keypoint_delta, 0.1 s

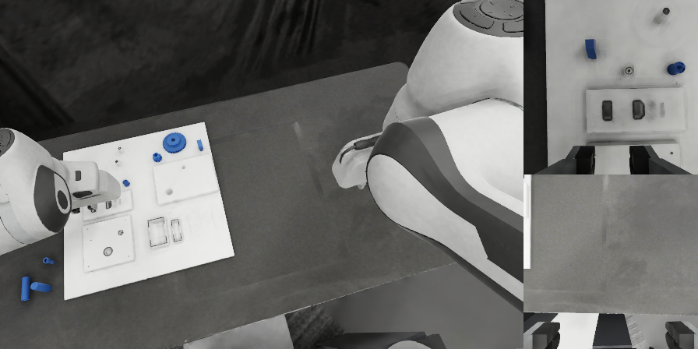R 199 474 228, 2 100 -3, 96 -1 29, 78. L -407 713 260, 0 100 1, 97 -1 23, 24. Camera 790, -1 90 43, 100 1 0

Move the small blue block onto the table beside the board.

R500500500496500499504500501 L520501537499500496499500495
